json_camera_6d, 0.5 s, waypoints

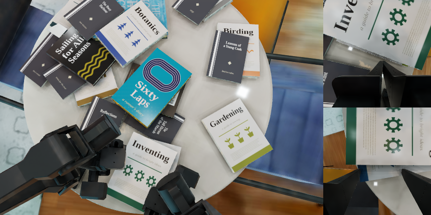R 9 242 675, -33 5 94, 42 -89 19, 80. L -142 157 688, 26 35 90, -6 93 -35, 0. Camera 771, 0 -21 -98
{"right": {"position": [0.009, 0.242, 0.675], "rotation": [-0.849, -0.456, -0.269, 0.417, -0.889, 0.189], "gripper": 0.080}, "left": {"position": [-0.142, 0.157, 0.688], "rotation": [0.963, -0.035, -0.268, -0.064, 0.935, -0.350], "gripper": 0.000}}

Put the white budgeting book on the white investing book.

{"right": {"position": [0.078, 0.186, 0.638], "rotation": [-0.917, -0.349, -0.195, 0.328, -0.936, 0.131], "gripper": 0.080}, "left": {"position": [-0.088, 0.134, 0.650], "rotation": [0.970, -0.062, -0.235, -0.011, 0.955, -0.295], "gripper": 0.000}}
